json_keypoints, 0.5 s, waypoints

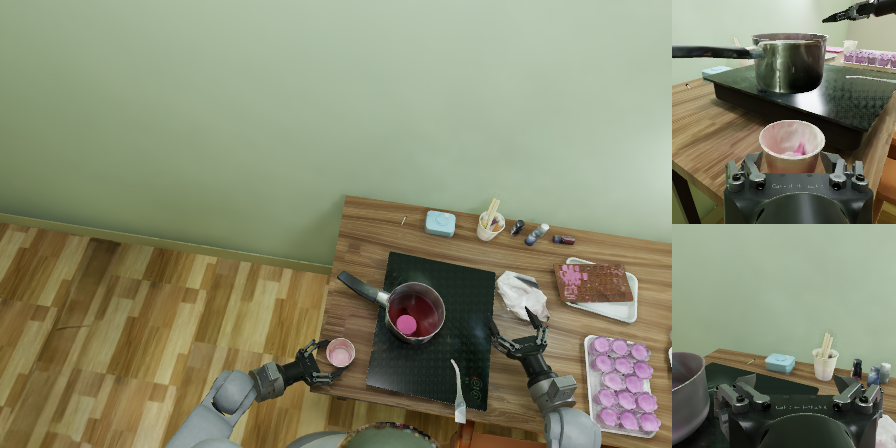R 422 -338 181, 93 27 -24, 28 -96 -1, 93. L 313 52 44, 46 -80 -38, -87 -50 0, 71. Camera 33 54 1288, 47 3 -88, 9 -100 1
{"right": {"points": [310.3, -370.5, 209.6, 406.4, -283.8, 181.1, 437.7, -392.0, 179.9]}, "left": {"points": [257.8, 148.5, 89.5, 273.8, 29.5, 44.3, 352.4, 74.6, 44.3]}}

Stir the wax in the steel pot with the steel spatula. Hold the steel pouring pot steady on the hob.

{"right": {"points": [286.2, -378.6, 226.4, 372.3, -297.5, 187.9, 404.5, -353.8, 197.2]}, "left": {"points": [263.8, 149.0, 135.5, 270.2, 26.4, 89.2, 363.5, 77.1, 89.5]}}
